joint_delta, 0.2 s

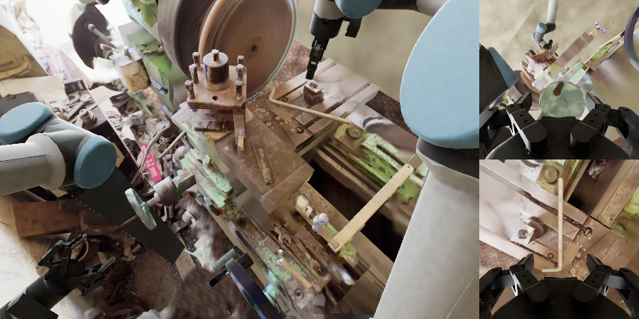R joints -152 -57 71 -104 -90 111, 570 -26 176, 0 0 -100, -99 -12 0, 85. L joints -357 -41 121 -70 -68 -138, -134 240 2, 93 -32 16, -12 -69 -71, 85. Camera -73 -130 603, 48 27 -84, 49 -87 0

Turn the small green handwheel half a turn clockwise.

R500500500500500500501 L497493525483504489460
